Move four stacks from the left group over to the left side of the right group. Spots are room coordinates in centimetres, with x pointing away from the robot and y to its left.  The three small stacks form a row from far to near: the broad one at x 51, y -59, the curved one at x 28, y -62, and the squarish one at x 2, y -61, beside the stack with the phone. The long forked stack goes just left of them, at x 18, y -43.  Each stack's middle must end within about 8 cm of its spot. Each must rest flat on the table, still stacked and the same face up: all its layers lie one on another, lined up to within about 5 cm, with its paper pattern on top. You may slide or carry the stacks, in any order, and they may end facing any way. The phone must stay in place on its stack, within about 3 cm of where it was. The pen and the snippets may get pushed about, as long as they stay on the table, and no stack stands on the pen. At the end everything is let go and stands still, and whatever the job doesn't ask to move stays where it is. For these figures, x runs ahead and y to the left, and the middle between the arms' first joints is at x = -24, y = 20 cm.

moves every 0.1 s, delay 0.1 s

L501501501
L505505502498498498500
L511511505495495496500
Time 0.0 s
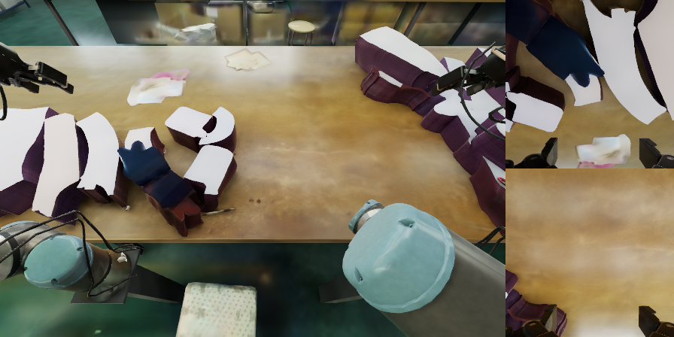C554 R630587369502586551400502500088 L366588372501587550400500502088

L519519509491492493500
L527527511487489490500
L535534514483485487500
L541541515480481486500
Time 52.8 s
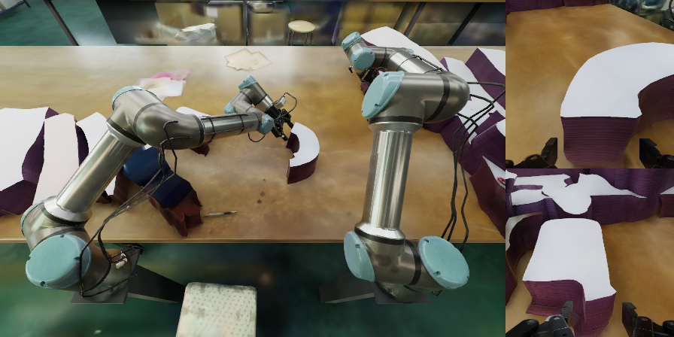C554 R655657465567572480471500404057 L545680423567567467456500410088

L496476502
L497476501
L498475501
L498474501
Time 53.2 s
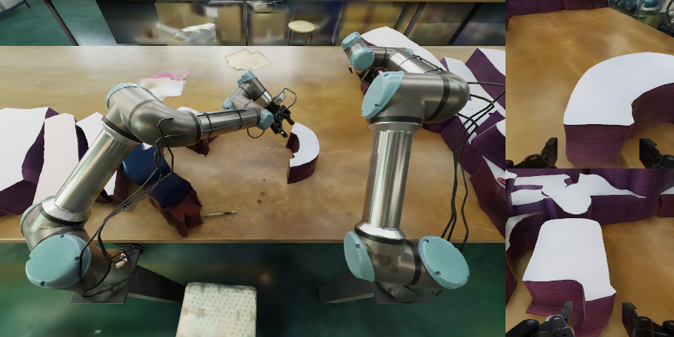C554 R655657465567572480471500404057 L544675423567567467456500410088

L498475501
L499481501
L499482501500500500487
L499483501500500500487
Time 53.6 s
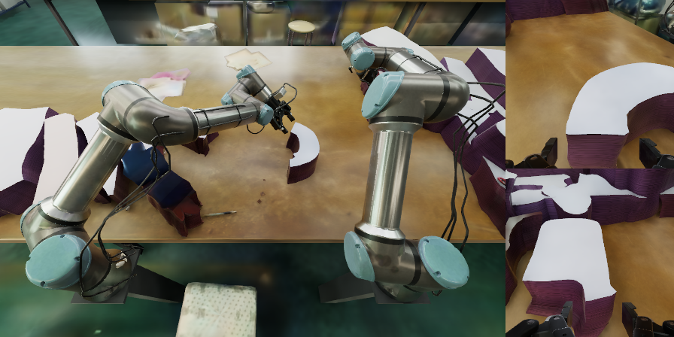C554 R655657465567572480471500404057 L544669423567567467456500410088

L499483501500500500487
L499483501
L499484501500500500493
L499485501
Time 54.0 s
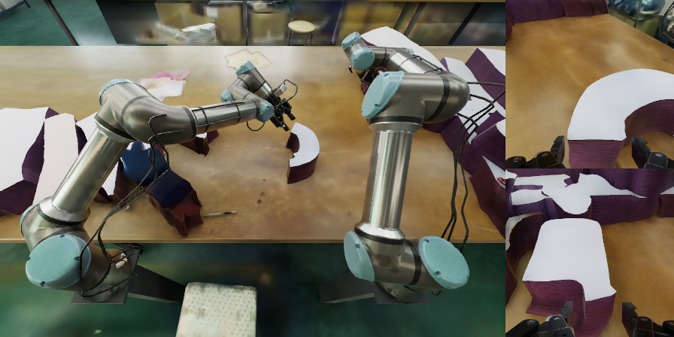C554 R655657465567572480471500404057 L544666423567567467456500410075

L499486501
L499487501
L499489501
L499490501
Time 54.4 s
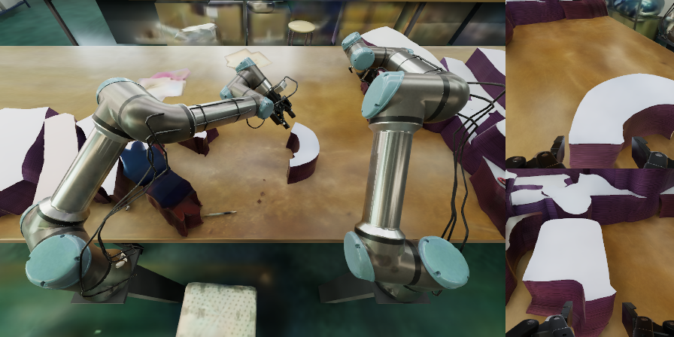C554 R655657465567572480471500404057 L543663423567567467456499410075

L499491501
L500491501
L500492501
L500493501
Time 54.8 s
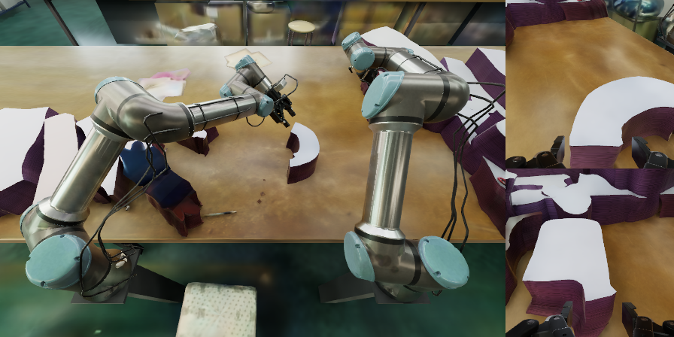C554 R655657465567572480471500404057 L543661424567567467456499410075

L500493500
L500494500
L500494500
L500494500
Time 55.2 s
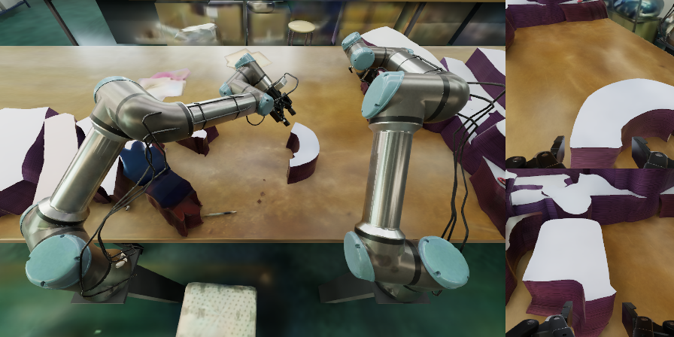C554 R655657465567572480471500404057 L543659424567567467456499410075

L500495501
L500495501
L499495501
L499495501
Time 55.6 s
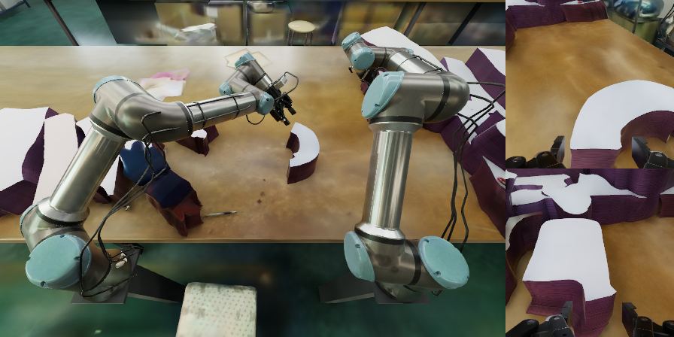C554 R655657465567572480471500404057 L543658424567567467456499410075

L499495500
L500495500
L500495500
L500496500
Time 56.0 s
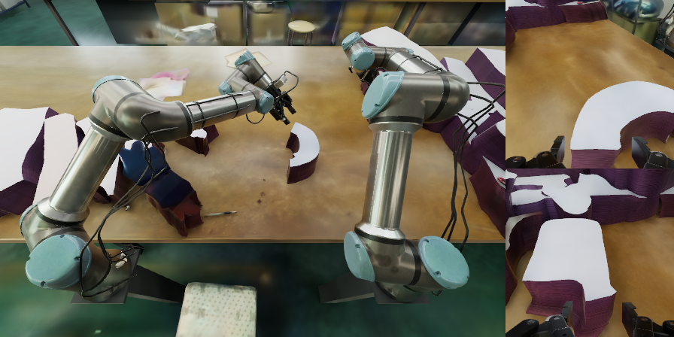C554 R655657465567572480471500404057 L543657424567567467456500410075

L500497500
L500498500
hold
hold
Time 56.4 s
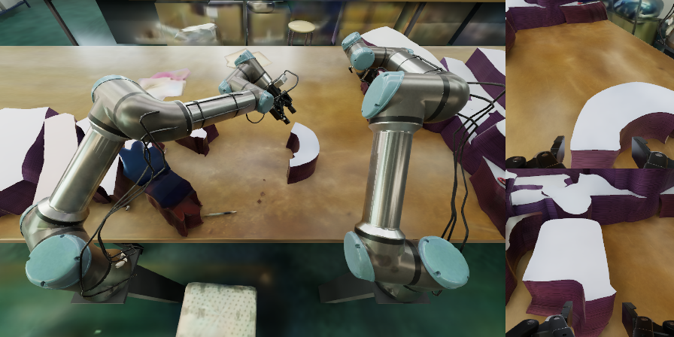C554 R655657465567572480471500404057 L543657424567567467456500410075

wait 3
L491501507501500500500
L466503523502499502500
L426506546505498504500
L378510567507497507500
L391509558506497507500
L354511565506498509500
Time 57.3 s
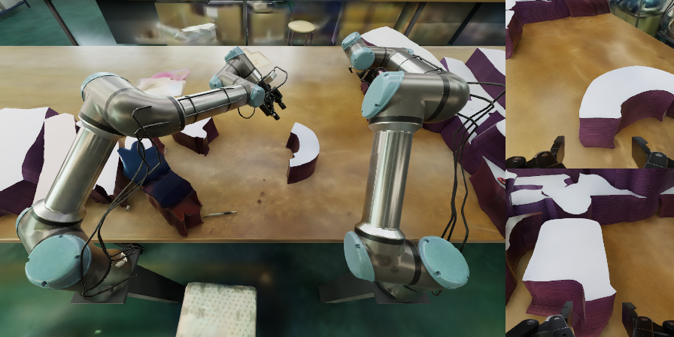C554 R655657465567572480471500404057 L528657433566570471458502409075

L387508546504498507500
L347510549505499508500
L380507535503499506500
L339508533503500508500
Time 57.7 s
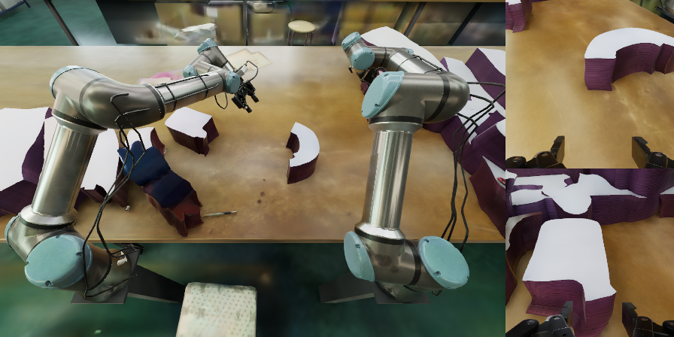C554 R655657465567572480471500404057 L497659447562575475459503409075

L375506522502500506500
L338506516502501508500
L375505509501501506500
L345504500500502506500
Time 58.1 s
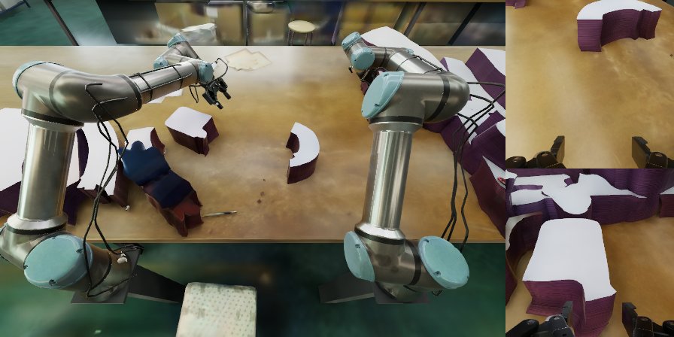C554 R655657465567572480471500404057 L463660454557579477459503409075

L382503496500501505500
L361502486499502504500
L396501486499502503500
L385501478498502503500
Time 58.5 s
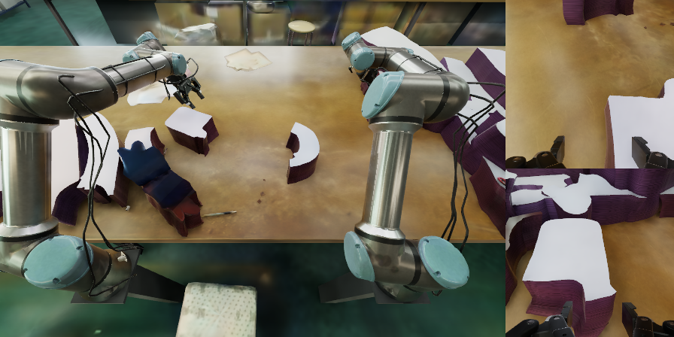C554 R655657465567572480471500404057 L431661455554581477458502409075

L389500474498502502500
L405500475498502502500
L431500480
L458500486
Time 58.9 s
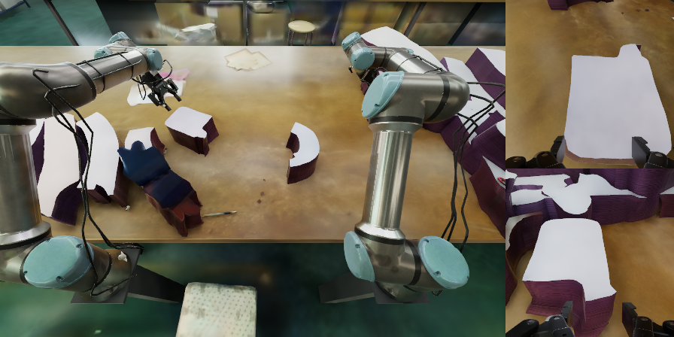C554 R655657465567572480471500404057 L403661449551582475457500410075

L478501492
L489501495
L496501498
hold
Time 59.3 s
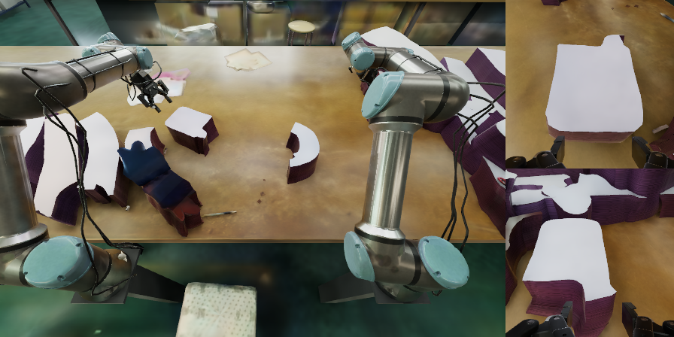C554 R655657465567572480471500404057 L397661447551582474456499410075

L503501501
L504500501
L504500501
L504500501
L504500501
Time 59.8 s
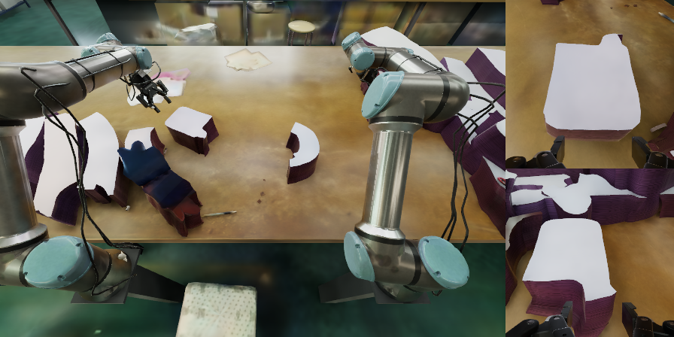C554 R655657465567572480471500404057 L396661447551582474456499410075

L502500501
hold
hold
hold
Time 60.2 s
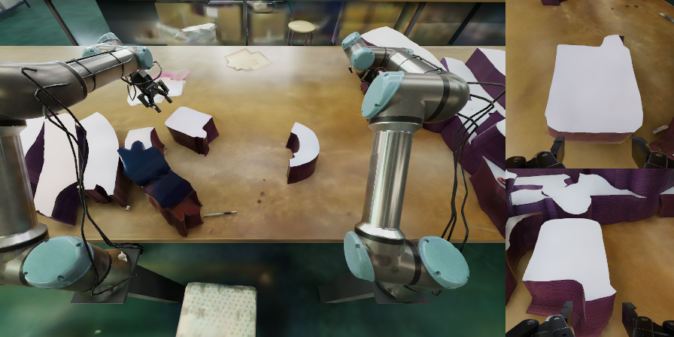C554 R655657465567572480471500404057 L397661447551582474456499410075

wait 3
R484500498
R440502491501497501500
R379504475501494502500
R386503476501494502500
R337503452501491503500
R373502459501493502500
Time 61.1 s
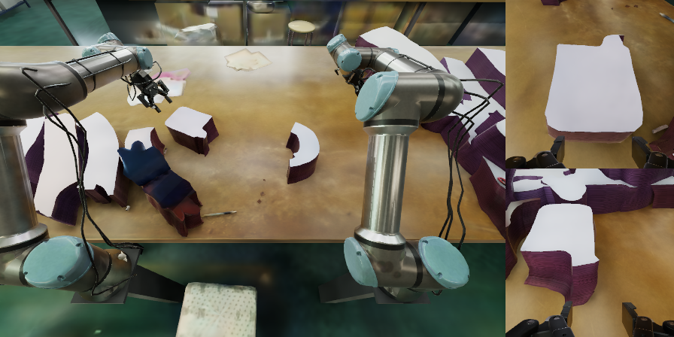C554 R630658461566573483475500403057 L397661447551582474456499410075

R405501466500494502500
R371503440500492501500
R400502450500494501500
R356503412500491501500
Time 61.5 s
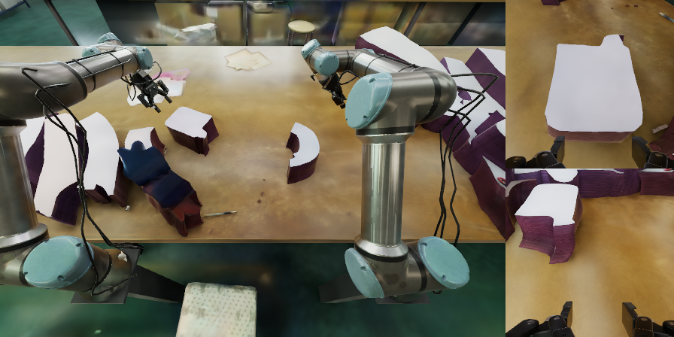C554 R605659452566574487480500402057 L397661447551582474456499410075

R386502426500493501500
R415501441500495500500
R398502414500493500500
R424501431500495500500
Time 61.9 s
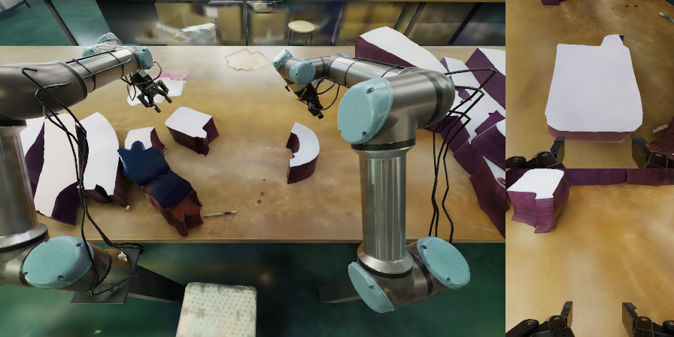C554 R577660435566574490486500401057 L397661447551582474456499410075

R404501401500493499500
R428501421500495499500
R427501409500494499500
R442500421500495499500
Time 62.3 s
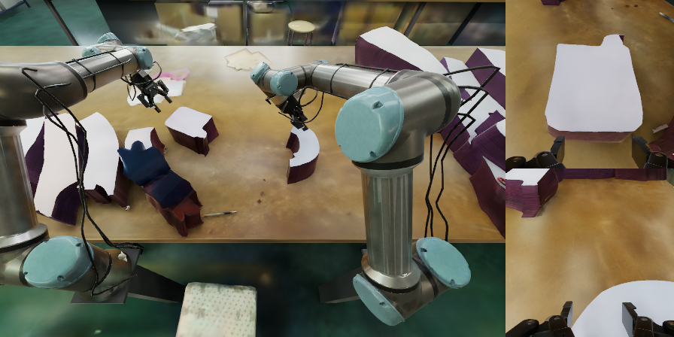C554 R556661416567574494490500400057 L397661447551582474456499410075

R458500440500496499500
R474499460
R486499478
R494499489
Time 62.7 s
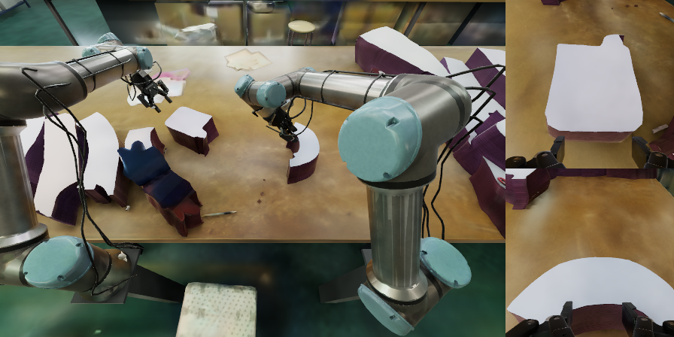C554 R544661401568573496494500400057 L397661447551582474456499410075

R497499494
R499499497
R500499498
hold
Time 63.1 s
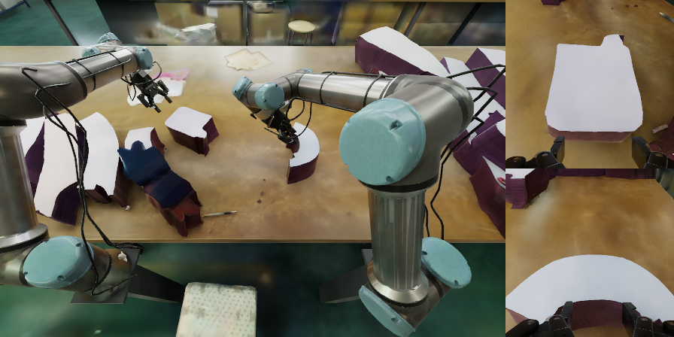C554 R543661399568573496495500400057 L397661447551582474456499410075

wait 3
R500506501 L500506500
R500511501 L500512500
R500517501 L500518500
R500522501 L500523500
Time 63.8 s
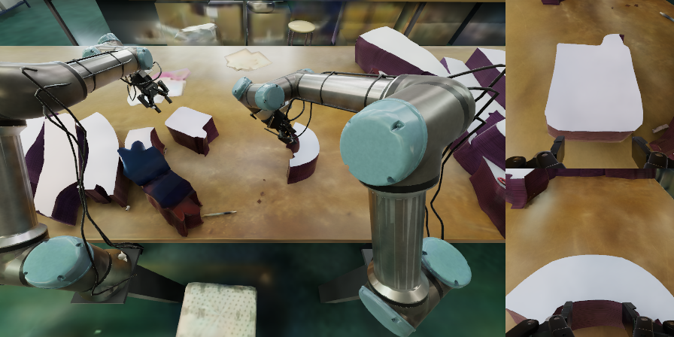C554 R543661398568573497495500400057 L397661447551582474456499410075

R500525501 L500526500
R500526501 L500526501
R500526501 L500526501
R500526501 L500526501
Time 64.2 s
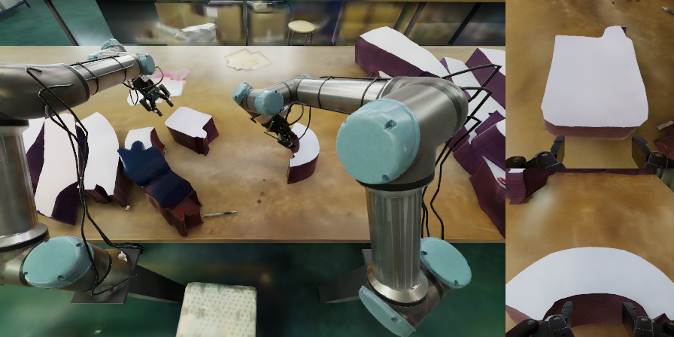C554 R543666399568573497495500400057 L397667447551582474456499410075

R500526501 L500527500
R500526500 L500527500
R500526500499501500500 L500527500
R500526500 L500527500
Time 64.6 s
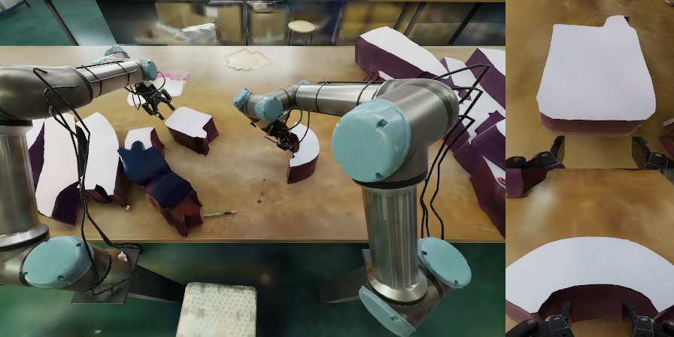C554 R543672399568573497495500400057 L397673447551582474456499410075

R500526500 L500527500
R500526501 L500526500
R500526501 L500526500
R500526501 L500526501
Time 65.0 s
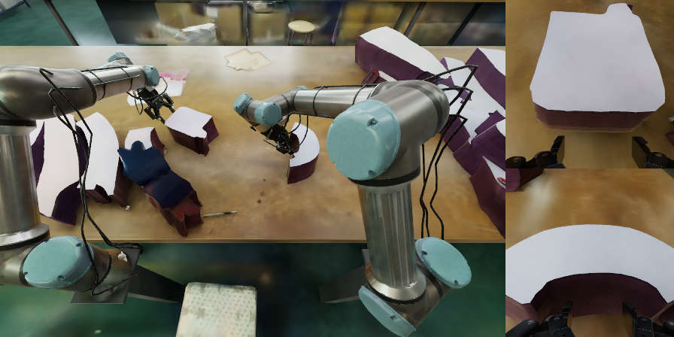C554 R543678399568573496494500400057 L397679447551582474456499410075

R500526500 L500527501
R500526500 L500527501
R500526500 L500527500500499500500
R500526500 L500527500
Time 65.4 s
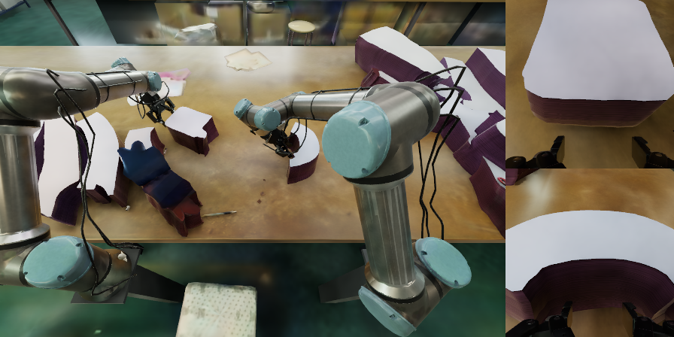C554 R543683399568573496494500400057 L397684448551582474456499410075

R500526500 L500527500
R506520500 L505521498
R512515499 L511515497
R518509499 L517509495
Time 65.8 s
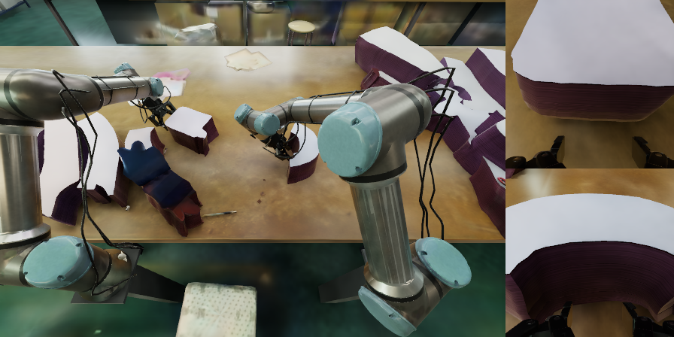C554 R543689399568573496494500400057 L397690448551582475457499410075

R522506499 L521505494
R523502499500499500500 L523503493
R524501499 L523501494
R525500499500498500500 L524499494
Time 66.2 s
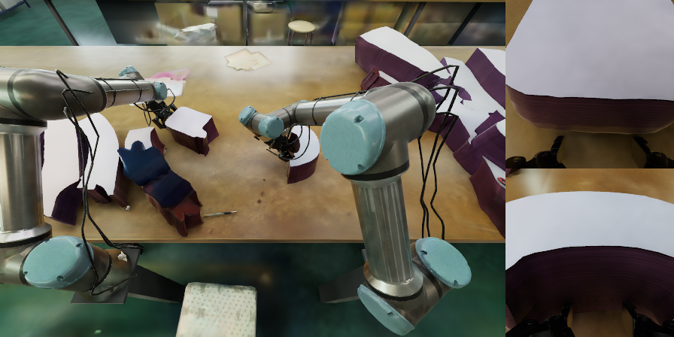C554 R547691398568573496494500400057 L402692446551582474457499410075

R525500499 L524499494
R525500499500498500500 L525499494
R525500499500497500500 L524499494501501499500
R525500499 L524499494
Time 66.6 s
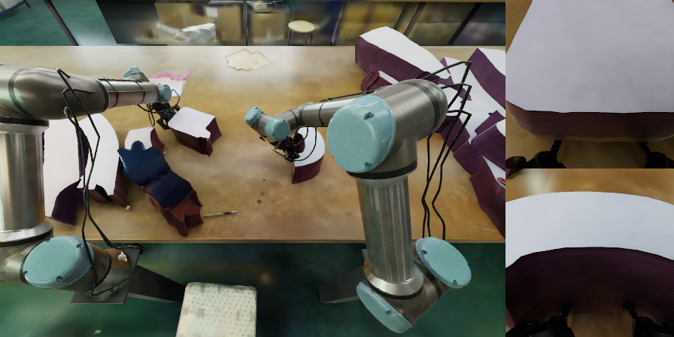C554 R553691398568573496495499400057 L407692445551582474457499410075

R526500499500497500500 L524499494
R526500499 L525499493
R526500499501497500500 L525498493
R526500499501497500500 L525498493
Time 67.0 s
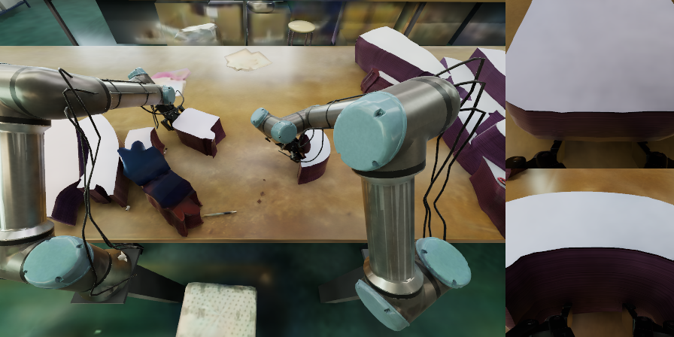C554 R559691397568574498498499400057 L413692443551582475456500410075

R525500499500497500500 L525498493
R525500499500497500500 L525498494
R525500499 L525499494
R525500499500497500500 L525499494
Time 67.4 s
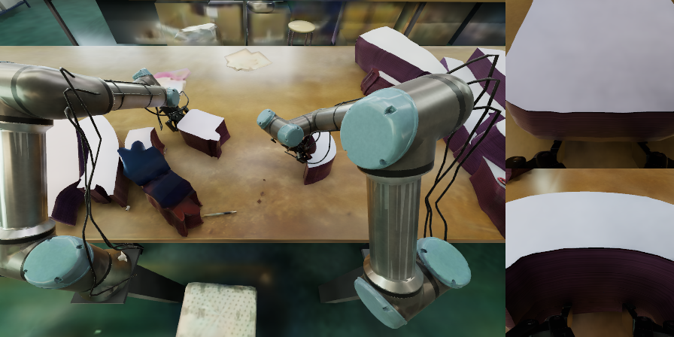C554 R566691397568574500500500400057 L420692441551582475456500410075

R526500500 L524499494
R526500500500497499500 L524499493
R526500500 L524499493
R526500500500497499500 L525499493
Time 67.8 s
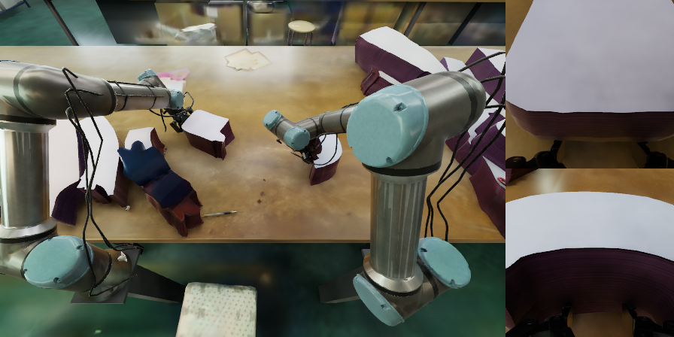C554 R571691397568574501502500400057 L425692440551582475456500410075

R525500500 L525499493
R525500500 L525499494
R525500501500498500500 L525499494
R525500501 L524499494
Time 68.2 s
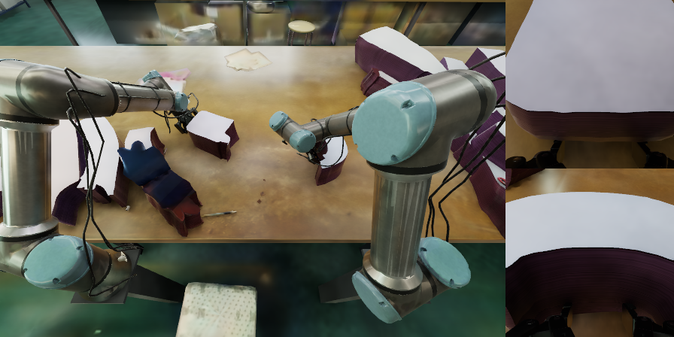C554 R577691396568573503504500400057 L430692438551582475456500410075

R525500501500498500500 L524498494
R525500501500497500500 L524498494500501500500
R526500501 L525498494
R526500501 L525498494
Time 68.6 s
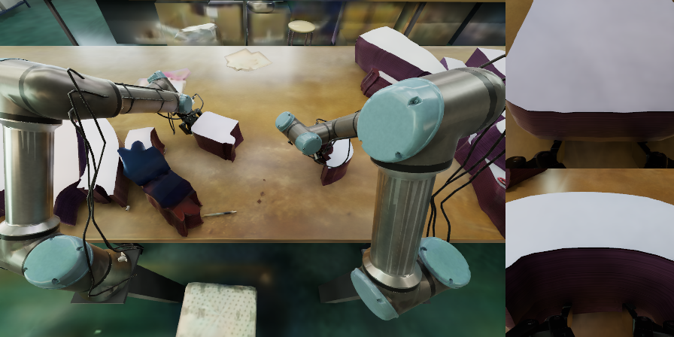C554 R583691396568573504506500400057 L436692436551582474456500410075

R526500501500498500500 L525499494
R525500502 L525499493
R525500502 L525499493
R525500502500498500500 L525499493500501500500
